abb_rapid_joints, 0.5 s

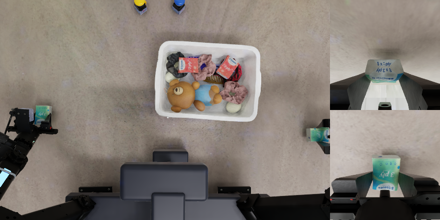R joints -55 129 90 -53 1 33, 233 -584 42, -2 0 -100, 100 4 -2, 49. L joints 49 108 41 5 33 45, 299 462 42, 68 -4 -74, 6 100 0, 49. Camera 304 16 853, 2 -1 -100, 1 -100 2
T_ROB_R: MoveAbsJ [-55.1,128.7,90.4,-53.2,0.7,32.9], vmax, fine, tool0;
T_ROB_R: g_MoveTo 49.4;
T_ROB_L: MoveAbsJ [48.7,108.0,41.3,5.0,33.2,44.9], vmax, fine, tool0;
T_ROB_L: g_MoveTo 49.1;

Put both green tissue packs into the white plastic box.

T_ROB_R: MoveAbsJ [-41.8,122.5,95.3,-69.1,1.4,47.7], vmax, fine, tool0;
T_ROB_R: g_MoveTo 22.9;
T_ROB_L: MoveAbsJ [28.4,100.8,55.2,-28.0,33.4,50.6], vmax, fine, tool0;
T_ROB_L: g_MoveTo 23.2;
